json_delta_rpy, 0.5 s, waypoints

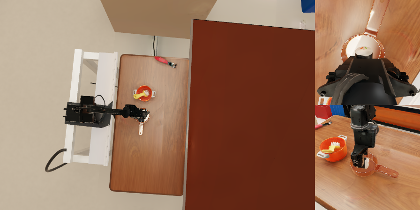R 238 12 50, -4 0 -100, -96 -28 4, 43. Camera 328 -37 1300, 0 8 -100, 100 6 0

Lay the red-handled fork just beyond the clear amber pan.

{"arm": {"position": {"x": 23.1, "y": 66.0, "z": 43.4}, "rotation": {"roll": -0.2, "pitch": -2.2, "yaw": 7.6}, "grip": 0.78}}
